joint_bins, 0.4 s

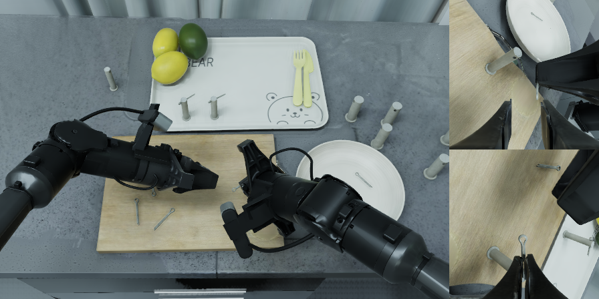R joints 48 86 -64 -12 33 -73, 297 -15 104, 52 38 -76, 61 46 65, 2. L joints -11 92 -62 -67 64 52, 298 51 118, 7 -85 -52, -56 -47 68, 19. Camera 5 11 705, 51 2 -86, 3 -100 -1

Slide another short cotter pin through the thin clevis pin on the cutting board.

128 128 128 127 129 128 0 128 128 129 127 127 129 49
